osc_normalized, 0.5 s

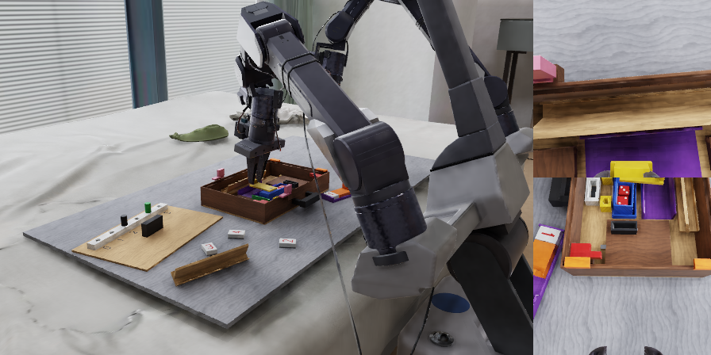R 338 -160 129, 1 26 -97, 100 -2 0, 23. L 387 45 65, 17 -2 -98, -9 -100 0, 19. Camera -256 941 436, 54 -78 -32, -82 -57 0

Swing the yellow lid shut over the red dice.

[0.000, 0.000, 0.000, 0.000, 0.000, 0.000, 0.54, -0.033, -0.091, 0.000, -0.005, 0.006, -0.535, 1.00]
